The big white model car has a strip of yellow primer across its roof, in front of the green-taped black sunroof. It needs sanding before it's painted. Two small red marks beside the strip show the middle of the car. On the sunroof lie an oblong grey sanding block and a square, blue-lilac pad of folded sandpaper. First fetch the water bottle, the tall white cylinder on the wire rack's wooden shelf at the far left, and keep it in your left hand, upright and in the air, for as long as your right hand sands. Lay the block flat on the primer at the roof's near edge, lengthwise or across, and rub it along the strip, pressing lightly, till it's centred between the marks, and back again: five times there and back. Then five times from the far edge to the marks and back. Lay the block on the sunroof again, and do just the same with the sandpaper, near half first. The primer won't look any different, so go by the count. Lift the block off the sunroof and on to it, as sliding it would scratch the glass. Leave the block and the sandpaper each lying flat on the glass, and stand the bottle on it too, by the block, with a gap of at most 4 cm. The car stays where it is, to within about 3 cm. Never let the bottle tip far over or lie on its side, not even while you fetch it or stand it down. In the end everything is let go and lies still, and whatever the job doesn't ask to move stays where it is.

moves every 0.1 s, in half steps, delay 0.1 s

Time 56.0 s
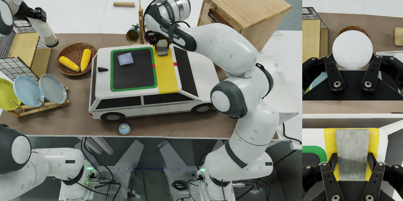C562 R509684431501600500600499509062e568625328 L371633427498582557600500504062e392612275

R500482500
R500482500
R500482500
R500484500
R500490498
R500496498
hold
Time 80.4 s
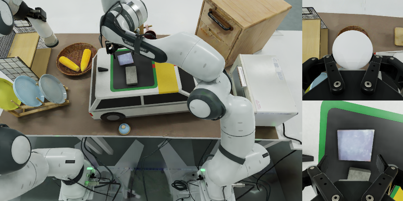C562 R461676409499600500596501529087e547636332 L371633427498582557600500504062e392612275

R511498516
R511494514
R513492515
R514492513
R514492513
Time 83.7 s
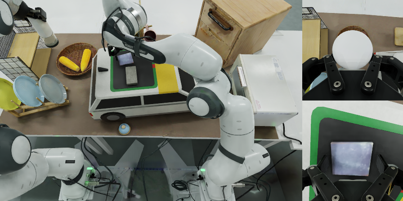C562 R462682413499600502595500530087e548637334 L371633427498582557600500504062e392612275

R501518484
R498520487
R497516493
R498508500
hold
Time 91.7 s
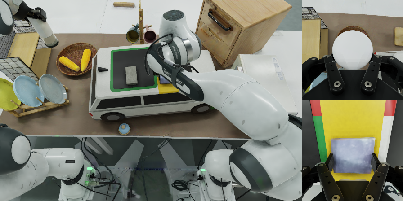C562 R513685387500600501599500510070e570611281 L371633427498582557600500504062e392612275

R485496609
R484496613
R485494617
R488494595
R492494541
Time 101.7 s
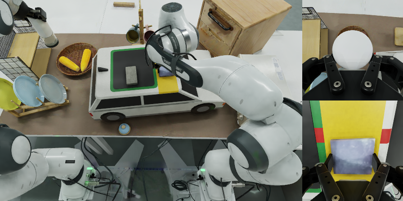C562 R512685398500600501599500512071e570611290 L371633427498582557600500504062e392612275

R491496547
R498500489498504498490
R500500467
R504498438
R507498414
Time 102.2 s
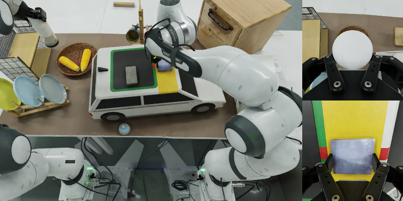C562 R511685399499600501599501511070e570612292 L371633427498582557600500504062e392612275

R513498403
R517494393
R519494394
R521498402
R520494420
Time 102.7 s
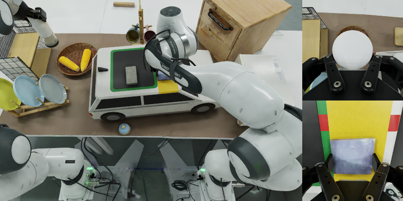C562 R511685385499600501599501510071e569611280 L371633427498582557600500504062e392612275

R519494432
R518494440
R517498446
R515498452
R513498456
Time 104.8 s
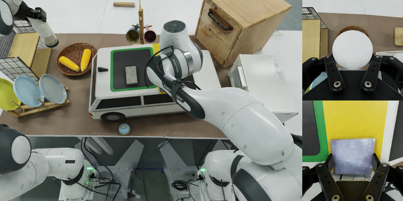C562 R513685372499600503600500509071e570613264 L371633427498582557600500504062e392612275

R500494502
R500488502
R498474508
R497462514
R496452540
R494446564
R493454588
R494466605
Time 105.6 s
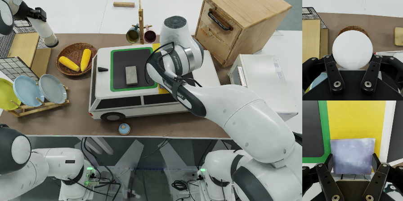C562 R513680379498600506600501510071e570612270 L371633427498582557600500504062e392612275

R492476615494502497490
R493482588494502497490
R489484589494502497490
R488482593
R486478603
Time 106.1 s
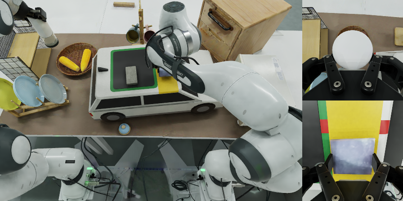C562 R512680393499600505599501511071e570611284 L371633427498582557600500504062e392612275

R489478588496506497490
R490480592496506499490
R492480596496506499490
R492478606
R493478588
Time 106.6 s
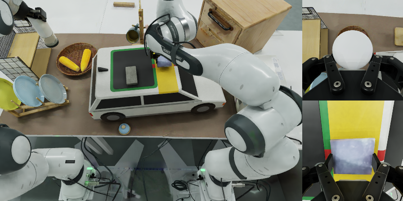C562 R510680408499600505599500511071e570613300 L371633427498582557600500504062e392612275

R492482594
R491482598
R490482602
R490484582
R493490576498506500490
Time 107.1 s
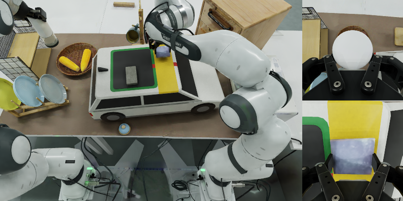C562 R508680423499600504599501512071e570619316 L371633427498582557600500504062e392612275

R497494569498506500490
R500492565498506498490
R503490549498506498490
R505498540498508500490
R506502530500508500490
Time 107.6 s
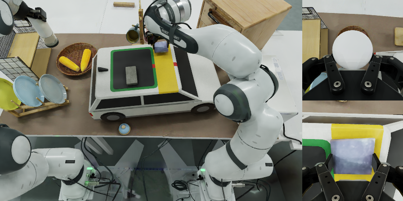C562 R507682430498600503599501512071e569623325 L371633427498582557600500504062e392612275

R512504525500508498490
R512498523500508498490
R510498522502508498490
R510500522502508498490
R510504522502508498490
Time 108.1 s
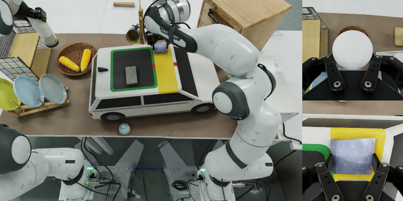C562 R507685430498600502599501512071e569624327 L371633427498582557600500504062e392612275

R510502522504506499490
R510502520505506497490
R510504520505506497490
R510504520504506499490
R510504520504508499490
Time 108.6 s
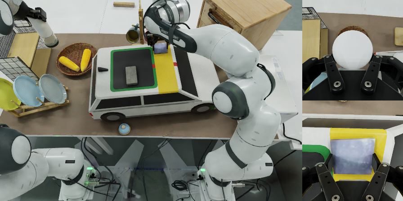C562 R507685430499600501599501512071e569624327 L371633427498582557600500504062e392612275

R510504520504508499490
R510504520504508499490
R510504520504508499490
R510504520504508499490
R510504520504506499490
R510504520504506499490
R510504520
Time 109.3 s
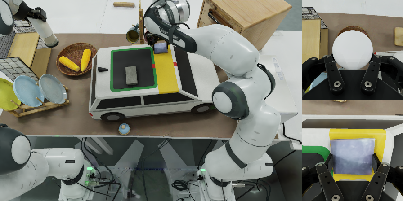C562 R507685431499600502599501510071e569624327 L371633427498582557600500504062e392612275

R511504518
R509504518
R509504518
R509504516
R509504516
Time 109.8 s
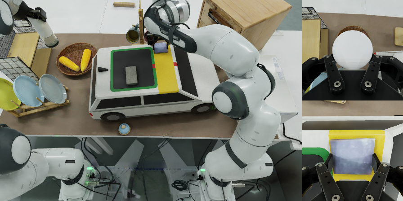C562 R507685431499600503600500509071e569624327 L371633427498582557600500504062e392612275

R508504514
R504502509502500500514
R501500504502500500510
R500498498502500500510
R499496496502500500508
R499492494
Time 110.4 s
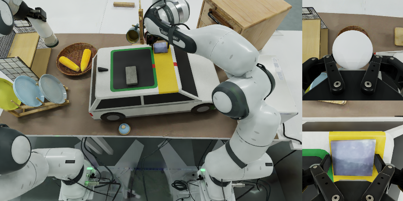C562 R507686432499600503600501509081e569624327 L371633427498582557600500504062e392612275

R501488494
R500488498498500498500
R501488504494500497500
R499488504494500499500
R500486502492500498500
R500486500494500499500
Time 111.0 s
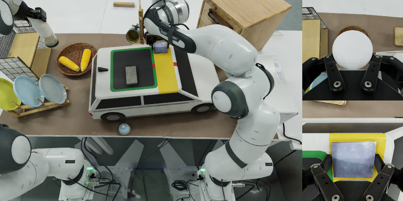C562 R507686433499600503600500509081e569625328 L371633427498582557600500504062e392612275

R500488498494500499500
R501488496
R501488494
R501488494
R501488496
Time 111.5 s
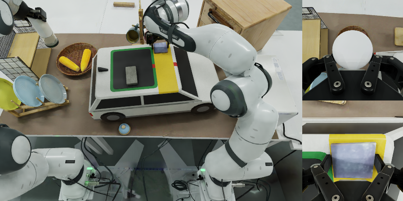C562 R507686433500600501600500509081e568626330 L371633427498582557600500504062e392612275

R500492498
R500496498
hold
hold
hold
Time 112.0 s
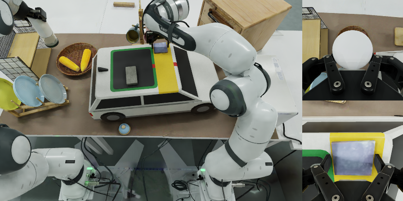C562 R507685432500600500600500509081e568627330 L371633427498582557600500504062e392612275

R500500498500500500460
R500504498500500500460
R500504498500500500460
R500504498500500500460
R500502498500500500460
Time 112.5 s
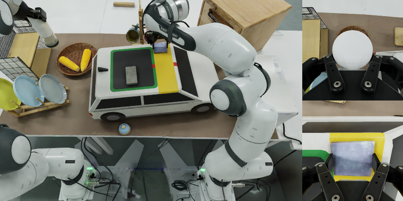C562 R507685432500600500600500509070e568627330 L371633427498582557600500504062e392612275

R500502498500500500460
hold
hold
hold
hold
hold
R500506498
R500508498
R500508498
R500500500
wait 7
R510502471
R517504442
R518504440
R520506416
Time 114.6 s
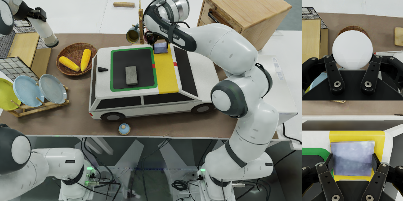C562 R507685429500600500600500510070e569624327 L371633427498582557600500504062e392612275

R519504404
R516504407
R519508400
R520510396
R520514406
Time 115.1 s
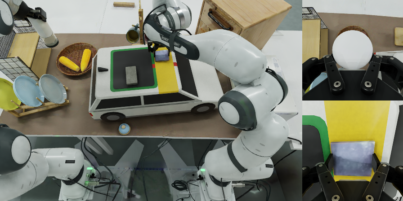C562 R508685414501600500600499508070e570617312 L371633427498582557600500504062e392612275

R521514400
R520514396
R519512414
R514508470
R510506524
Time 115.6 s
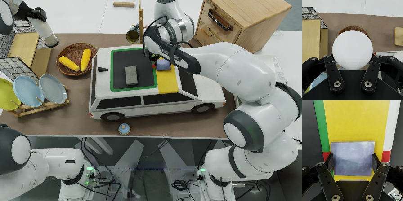C562 R510685401502600500600498508070e570613301 L371633427498582557600500504062e392612275

R503506549
R498504581
R496504605
R492504617
R489504622
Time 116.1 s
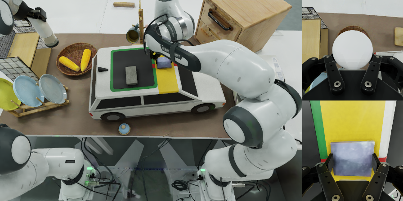C562 R511685412501600502600498509070e571616308 L371633427498582557600500504062e392612275

R484504623
R481504619
R479504620
R478504622
R480502604
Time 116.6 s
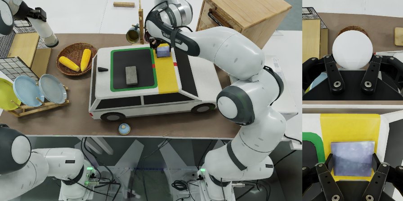C562 R510685429501600501599499510071e571622323 L371633427498582557600500504062e392612275

R485510544
R491514492
R494510466
R498508436
R502506407
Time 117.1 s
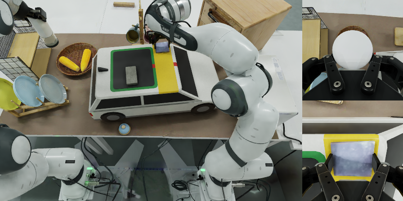C562 R509685431500600501600500510071e570624326 L371633427498582557600500504062e392612275

R506508387
R513506380
R517508381
R522512386
R524512388
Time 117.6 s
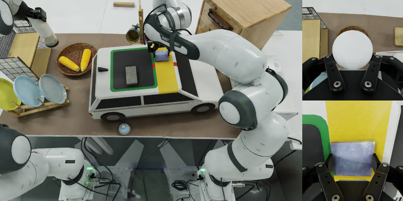C562 R508685413500600499600500509071e571617311 L371633427498582557600500504062e392612275

R524514387
R523514401
R518510459
R513506515
R505504546
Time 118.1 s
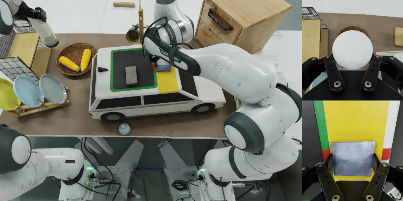C562 R510685402502600500600498508071e570613301 L371633427498582557600500504062e392612275

R501504578
R498502604
R494500615
R489500622
R485500621
